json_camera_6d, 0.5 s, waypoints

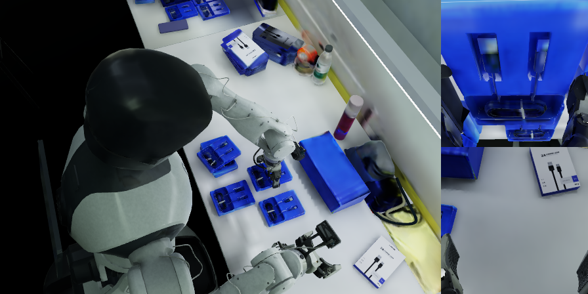R 306 304 1134, 72 -4 69, 48 75 -46, 120. L 184 101 1455, 0 51 86, 34 81 -47, 103. Camera 1348, 0 -51 -86
{"right": {"position": [0.306, 0.304, 1.134], "rotation": [0.497, -0.662, -0.561, 0.479, 0.748, -0.459], "gripper": 0.120}, "left": {"position": [0.184, 0.101, 1.455], "rotation": [0.940, -0.293, 0.176, 0.342, 0.811, -0.475], "gripper": 0.103}}

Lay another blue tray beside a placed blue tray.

{"right": {"position": [0.306, 0.304, 1.134], "rotation": [0.497, -0.662, -0.561, 0.479, 0.748, -0.459], "gripper": 0.120}, "left": {"position": [0.186, 0.106, 1.464], "rotation": [0.935, -0.304, 0.182, 0.354, 0.807, -0.473], "gripper": 0.092}}
